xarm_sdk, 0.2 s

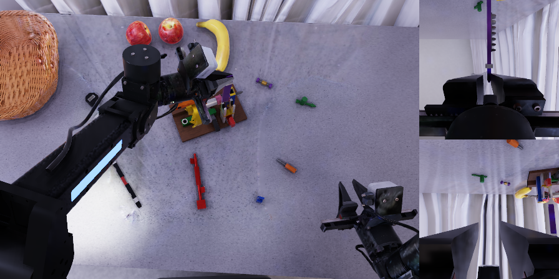R 254 -288 181, 89 9 -44, -9 100 2, 26. L 477 -50 241, 33 -91 -26, 95 32 7, 6. Camera 156 -5 766, 34 -1 -94, -3 -100 0
right.set_servo_cartesian([254.1, -287.9, 181.5, 177.2, 63.6, -177.5])
right.set_gripper_position(264)
left.set_servo_cartesian([476.7, -50.0, 241.3, 164.1, 74.5, 93.3])
left.set_gripper_position(60)

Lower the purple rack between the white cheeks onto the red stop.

right.set_servo_cartesian([257.0, -287.6, 190.8, 179.9, 65.9, -174.5])
right.set_gripper_position(254)
left.set_servo_cartesian([485.1, -58.7, 225.4, 165.9, 74.4, 96.1])
left.set_gripper_position(0)
